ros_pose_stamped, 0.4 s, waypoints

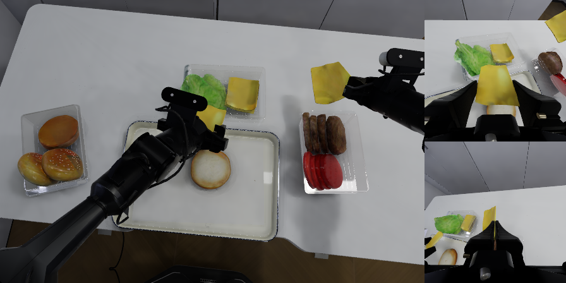R 510 -245 185, 67 34 -66, 19 -94 -29, 1. L 413 47 114, 59 -29 -76, -27 -95 16, 71. Camera 156 11 759, 33 3 -95, 11 -99 1
right_pose: {position: {x: 0.5096, y: -0.2455, z: 0.1850}, orientation: {x: -0.910, y: -0.032, z: -0.375, w: 0.171}}
right_gripper: {position: 0.0013}
left_pose: {position: {x: 0.4132, y: 0.0474, z: 0.1137}, orientation: {x: 0.931, y: -0.101, z: 0.328, w: 0.122}}
left_gripper: {position: 0.0714}

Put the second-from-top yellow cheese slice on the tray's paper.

right_pose: {position: {x: 0.5097, y: -0.2456, z: 0.1849}, orientation: {x: -0.910, y: -0.032, z: -0.375, w: 0.171}}
right_gripper: {position: 0.0002}
left_pose: {position: {x: 0.3758, y: 0.1401, z: 0.0790}, orientation: {x: 0.939, y: -0.135, z: 0.289, w: 0.131}}
left_gripper: {position: 0.0681}
